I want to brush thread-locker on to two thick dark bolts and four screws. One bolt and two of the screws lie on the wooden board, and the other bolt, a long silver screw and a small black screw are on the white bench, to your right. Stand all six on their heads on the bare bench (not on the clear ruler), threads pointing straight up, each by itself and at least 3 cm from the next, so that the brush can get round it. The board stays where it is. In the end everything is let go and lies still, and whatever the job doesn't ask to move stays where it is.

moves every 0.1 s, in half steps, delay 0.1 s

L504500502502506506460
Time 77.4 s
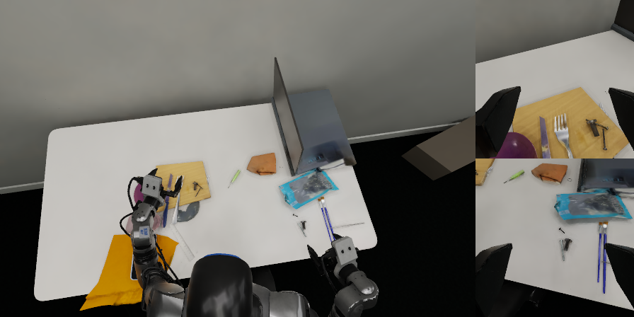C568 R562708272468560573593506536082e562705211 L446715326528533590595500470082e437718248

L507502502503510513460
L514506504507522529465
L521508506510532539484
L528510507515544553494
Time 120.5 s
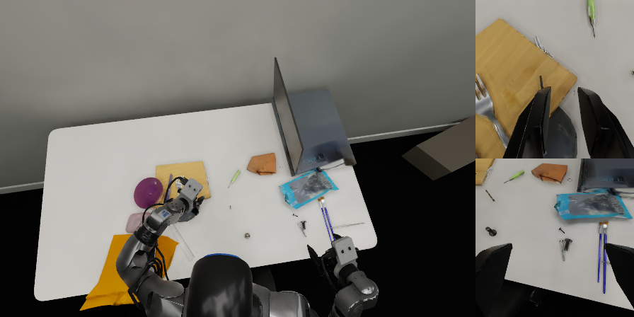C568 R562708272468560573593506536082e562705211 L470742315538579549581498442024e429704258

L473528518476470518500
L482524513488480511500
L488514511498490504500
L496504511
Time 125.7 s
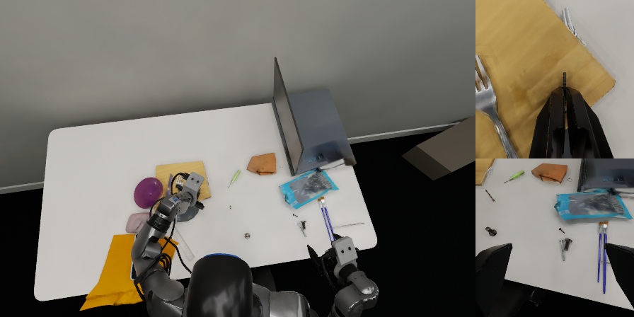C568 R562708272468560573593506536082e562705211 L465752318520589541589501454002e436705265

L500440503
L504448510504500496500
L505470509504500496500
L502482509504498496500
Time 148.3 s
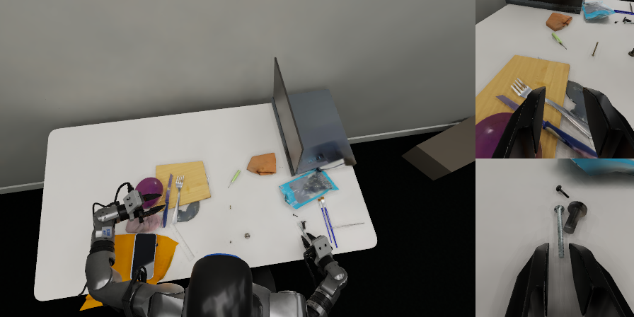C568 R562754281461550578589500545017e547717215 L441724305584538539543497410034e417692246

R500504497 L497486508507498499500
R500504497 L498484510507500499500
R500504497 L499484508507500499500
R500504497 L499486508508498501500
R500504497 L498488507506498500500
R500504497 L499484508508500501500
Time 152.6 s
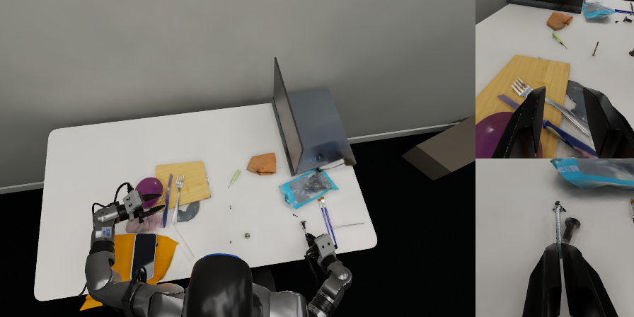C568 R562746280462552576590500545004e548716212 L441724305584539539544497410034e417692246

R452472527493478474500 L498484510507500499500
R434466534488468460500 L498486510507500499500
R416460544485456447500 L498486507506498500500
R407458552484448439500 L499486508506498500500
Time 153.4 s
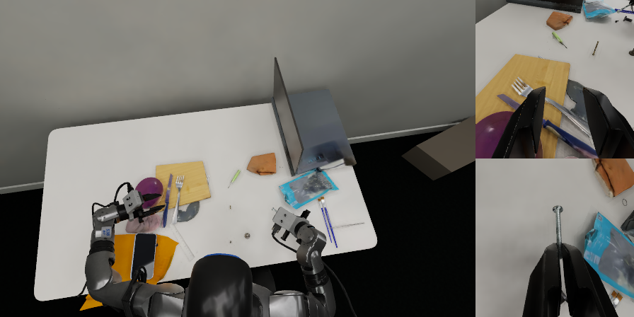C568 R538734295468581549547468583004e560711232 L441724305584539539543497410034e417692246

R459502529487438440500 L499486508507498499500
R470506529490438440500e508436597 L499486508507498499500
R483510529494434439500e502436578 L498486510507498499500
R488512526495434440500 L498484510507500499500
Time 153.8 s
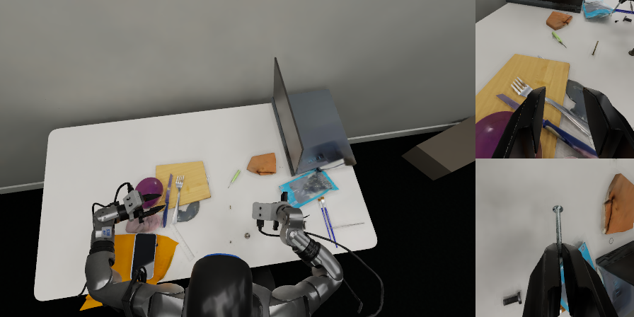C568 R530732303487593535492464593004e563700252 L441725305584539539543496410034e417692246

R493516525497434442500 L498484510507500499500
R502512530502434439500 L499486508507498499500
R511510533507432438500e489458539 L499488508507498499500
R513512533510432438500e489460533 L499486508507498499500
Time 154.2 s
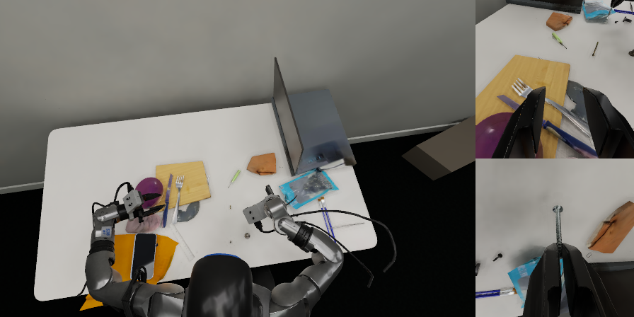C568 R529735306507594532445477580004e561693261 L441725305584539539543496410034e417692246

R519516531511438443500 L499484508507500499500
R521520527512444447500 L499484508507500499500
R518516527511456458500 L498484510507500499500
R511514525510468469500 L498484510508498501500
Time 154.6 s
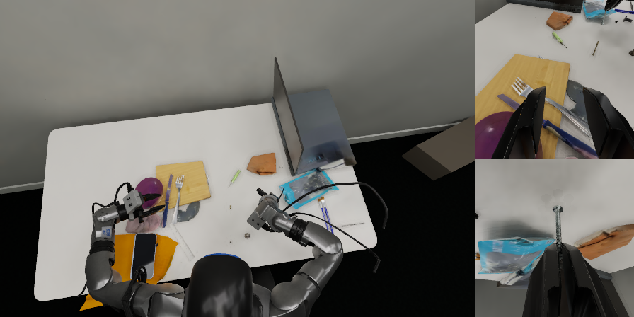C568 R533740309523588541417496555004e560690265 L441724305584539539543497410034e417692246

R504512520510482484500 L498486510507498499500
R502508520509490492500 L499486508507498499500
R500504516506496498500 L501484510507500499500
R499504514 L499484508507500499500
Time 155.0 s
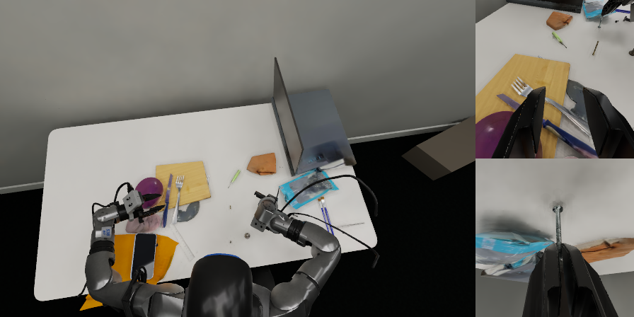C568 R534744310526586544412501548004e559691265 L441724305584539539544496410034e417692246

R499502514 L499484508507500499500
R499502514 L498486510507498499500
R498504510 L498486510507498499500
R497508505 L498486510507498499500
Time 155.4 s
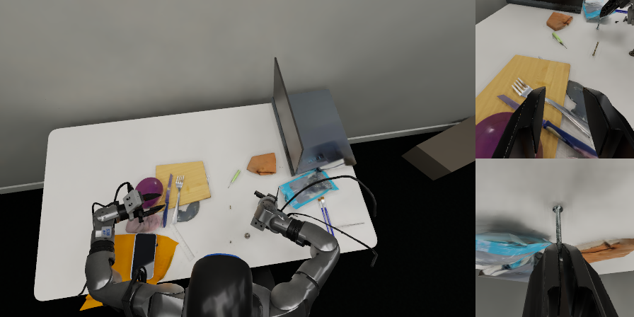C568 R534744312526585546412500548004e558691265 L441724305584539539543497410034e417692246

R498508504 L499486508507498499500
R499508501 L499486508507498499500
R499508499 L500488506506500500500
R499508499 L500488506506500500500
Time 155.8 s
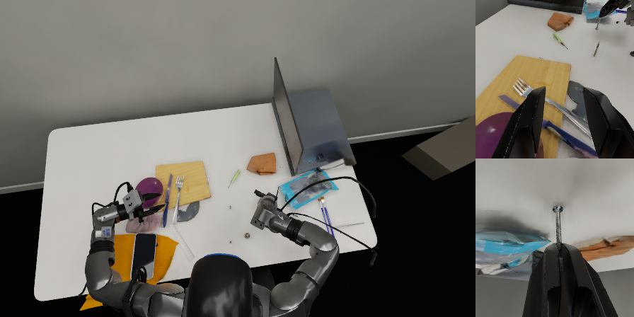C568 R534745312526584548413499548004e558691265 L441724305583539540544497410034e417692246

R499508499e497494505 L500488506
R499508499e497494505 L500488506
R499508496 L500490506
R499508496 L500490506
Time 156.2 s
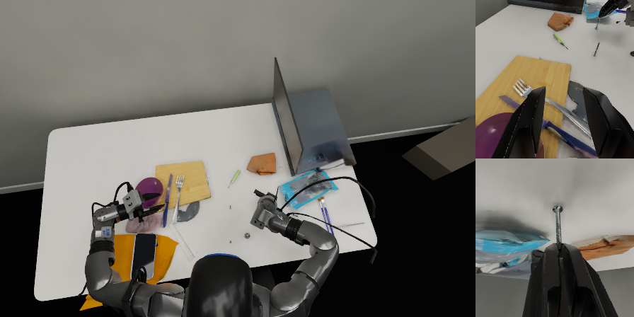C568 R534745313526584548412499548004e558691266 L441724305583539540544497410034e417692246

R499508496 L500490506
R499508496 L500490506
R499508496 L500490506
R499508496 L500490506
R499508496 L500492503
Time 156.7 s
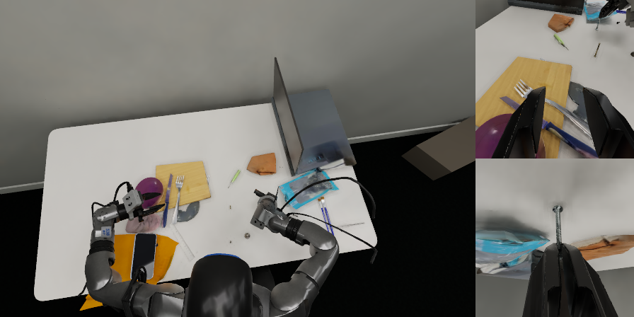C568 R534745313526584548412499548004e558690266 L441723306583538540544498410034e417692246

R499508496 L499496501
R499508496
R499508496
R499508496
R499504496497500500529
R498502494497500500529
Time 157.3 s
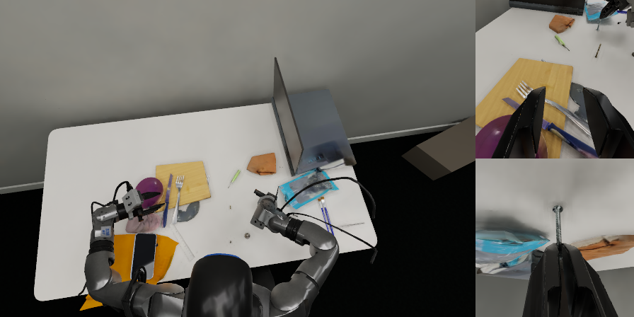C568 R534746312526585547412500548014e558691266 L441723306583538540544500410034e417691246

R496488501500500500517
R494478508
R491466502
R489454499
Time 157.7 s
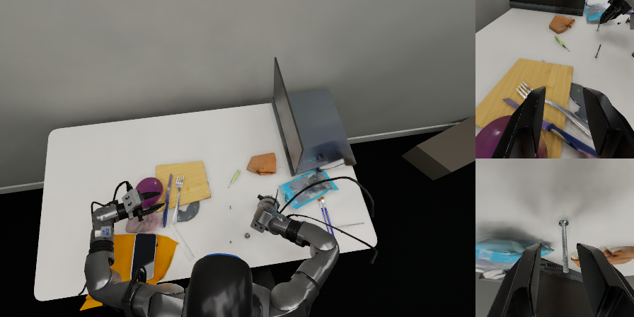C568 R534746310526586545412502548031e558691265 L441723306583538541544500410034e417691246

R485438489507498502500
R484430482507496502500
R503440470508482501500
R519458464508470501500
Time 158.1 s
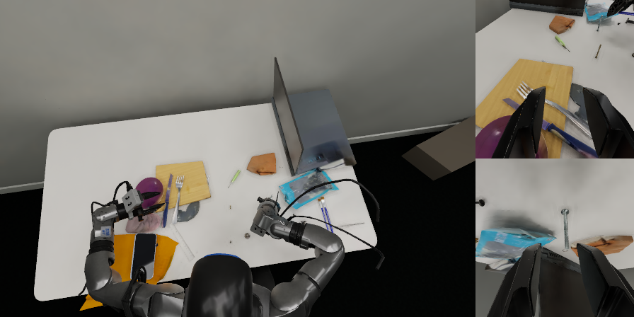C568 R533739305526585546411502546031e562687263 L441723306583538541544500410034e417692246

R552490457509452498500
R567512455510438496500
R587528447504438496500
R585532449500440500500
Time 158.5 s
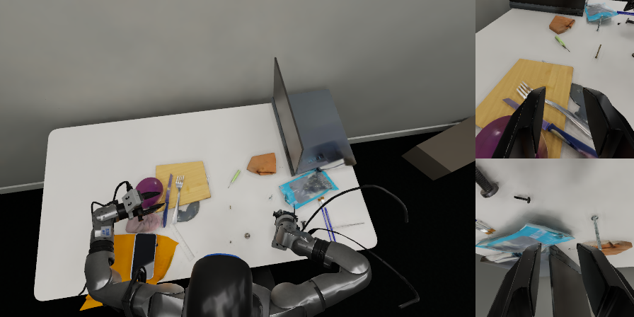C568 R548739294513583554402503519031e572677249 L441723306583538541544500410034e417692246

R581534458496454501500
R574534466493468501500
R551528482493482501500
R540524491493492498500
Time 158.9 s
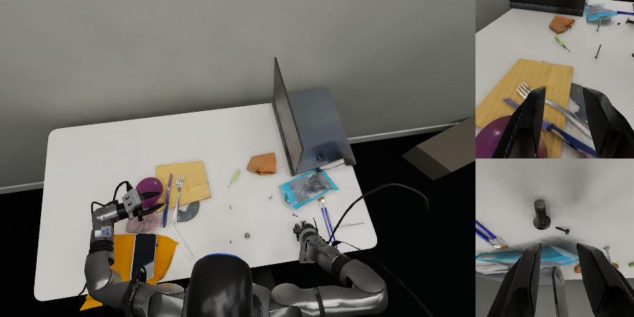C568 R560746287499586551400500498031e575670240 L441723306583538541544500410034e417692246

R524516500
R513514502
R510506505
R508500506
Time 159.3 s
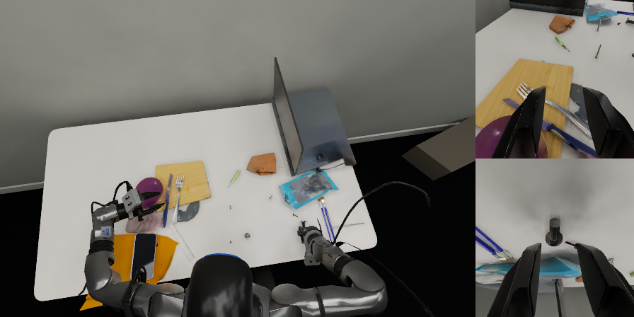C568 R561749286498587549400500496031e575671240 L441723306583538541544500410034e417692246

R511496506
R510496505
R510496505
R511496506
R511496506
R511496506
R511496506
R511496506
R511496506
R511496506
R511496506
R511500506502502496492
R509504508503502497492
R508508509503502497495
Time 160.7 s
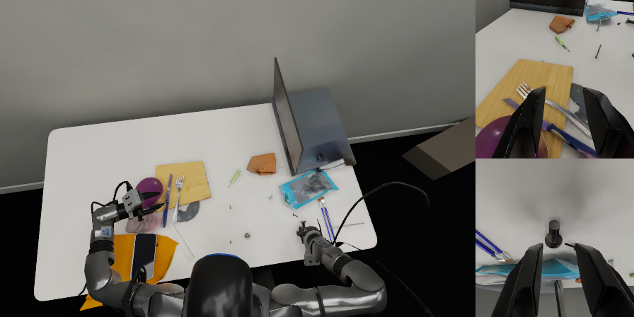C568 R561749286498587549400499496026e575672240 L441723306583538541544500410034e417692246

R506512510
R508514509
R509516508
R512514508503502495500
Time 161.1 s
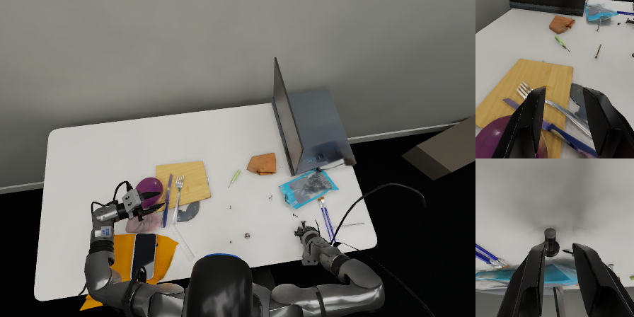C568 R560752286497587549400499496023e575674241 L441723306583538541544500410034e417692246

R512512508503502495500
R511512506
R509510508
R509508508
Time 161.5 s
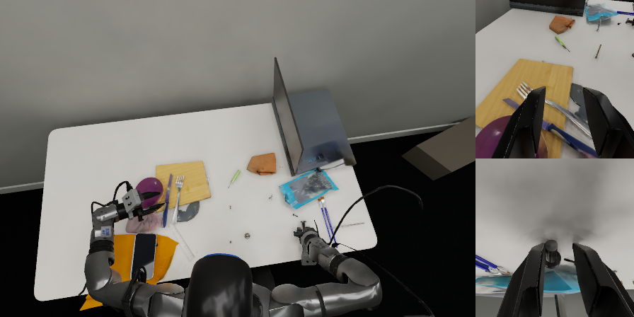C568 R560754286498587550400499497023e575676242 L441723306583538541544500410034e417692246

R511506506
R510506502
R509506498
R507506496
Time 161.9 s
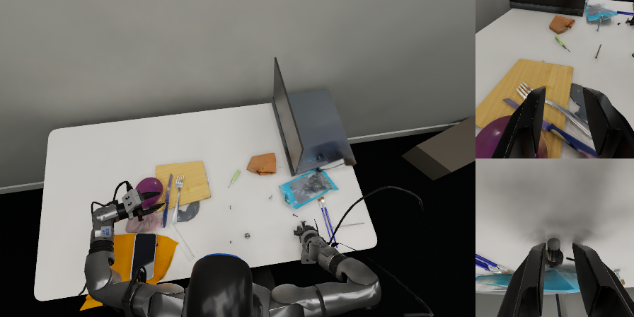C568 R561755288498586552400500498023e574677242 L441723306583538541544500410034e417692246

R507506496
R507506496
R507506496
R507506496
R507506496
R507506496
R507506496
R507506496
R507506496
R507506496
R507506496497500497494
R507506496497500497494
R506506498496500498489
R504506496496498498490
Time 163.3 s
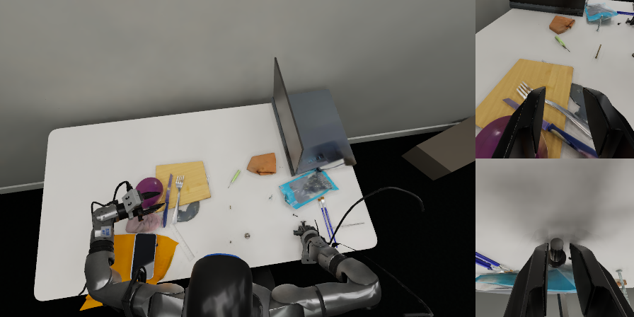C568 R562755288500585552400501498014e574677242 L441723306583538541544500410034e417692246

R503506497496498498492
R502506496496498498494
R502506496496498498495
R500506497496500498495
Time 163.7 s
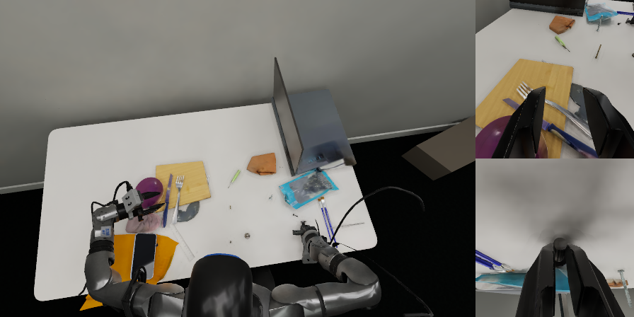C568 R562755288500585552400501498009e574677242 L441723306583538541544500410034e417692246

R502490496496500498504
R502474496
R501454499
R505440509
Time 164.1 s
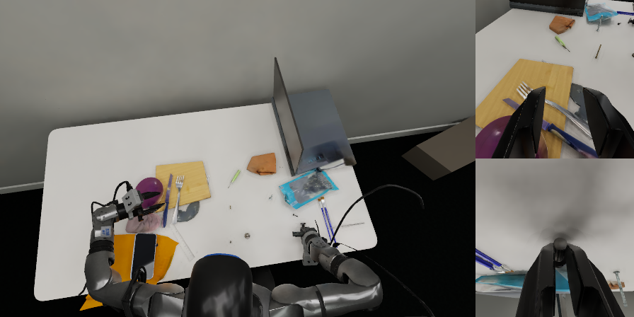C568 R562753286500587549400501497009e575675242 L441723306583538541544500410034e417692246

R502460509
R500482506
R501494507
R502494509
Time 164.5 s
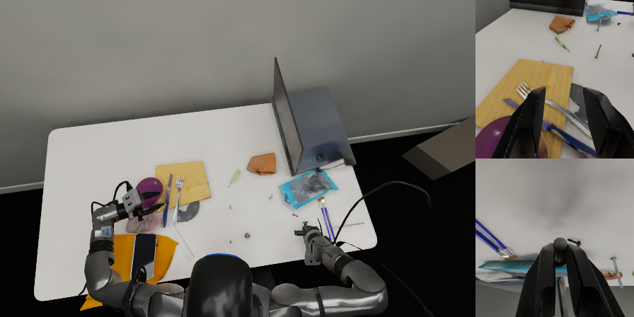C568 R562747286500587549400501497009e575670240 L441723306583538541544500410034e417692246

R505494509
R505494509
R505494509
R506494510
R506494510
R507494507
R504494507
R505494509
R507494507
R507496507
R507496507
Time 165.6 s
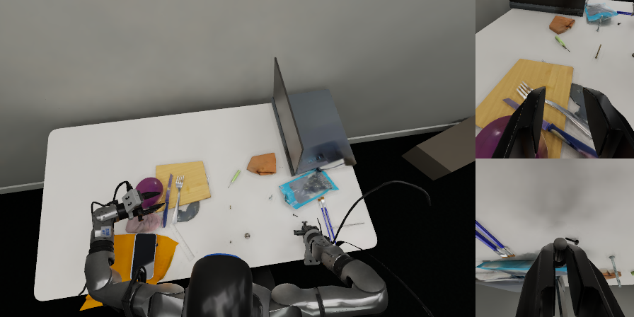C568 R561747286499587549400501497009e575670240 L441723306583538541544500410034e417692246

R498490507500506503500
R487484509494510508500
R467474513483520520500
R451468514474530528500
R433464511463542540500
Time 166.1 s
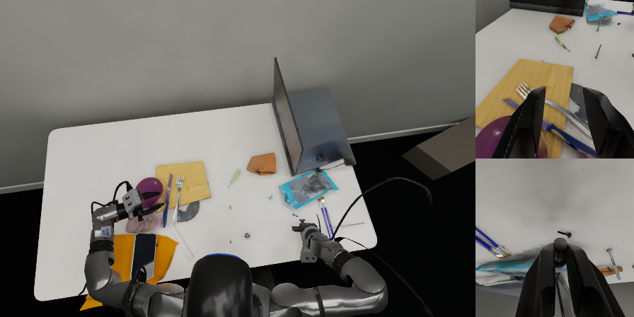C568 R558744288496590544400493505009e574669241 L441723306583538541544500410034e417692246

R420464509456548550500
R418466513454552554500
R420468515455554555500
R425472515455554555500
